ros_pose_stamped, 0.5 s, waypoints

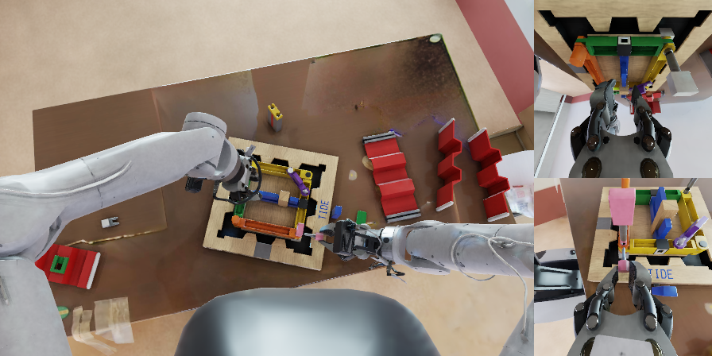R 323 -113 60, 12 86 -50, 99 -13 1, 18. L 425 57 122, -5 -35 -93, 99 -15 0, 26. Camera 190 16 1005, 28 1 -96, 4 -100 0
right_pose: {position: {x: 0.3229, y: -0.1125, z: 0.0601}, orientation: {x: -0.650, y: -0.570, z: -0.380, w: 0.329}}
right_gripper: {position: 0.0175}
left_pose: {position: {x: 0.4254, y: 0.0574, z: 0.1217}, orientation: {x: 0.745, y: 0.642, z: -0.137, w: 0.118}}
left_gripper: {position: 0.0261}

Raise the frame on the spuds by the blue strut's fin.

right_pose: {position: {x: 0.3228, y: -0.1125, z: 0.0600}, orientation: {x: -0.651, y: -0.570, z: -0.379, w: 0.328}}
right_gripper: {position: 0.0000}
left_pose: {position: {x: 0.4225, y: 0.0418, z: 0.1206}, orientation: {x: 0.754, y: 0.644, z: -0.098, w: 0.086}}
left_gripper: {position: 0.0265}
